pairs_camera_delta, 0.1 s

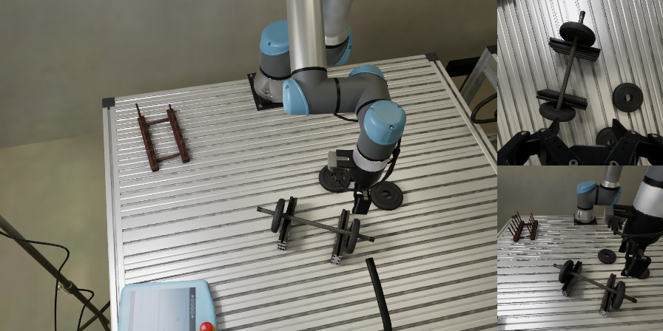R 264 77 1119, 0 55 84, 6 -84 55, 88. Camera 1126, 0 -55 -84

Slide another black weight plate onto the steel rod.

position x=+76 y=-4 z=+84 rotation rx=+0.4 ry=-2.7 rz=-4.2 grip=+1
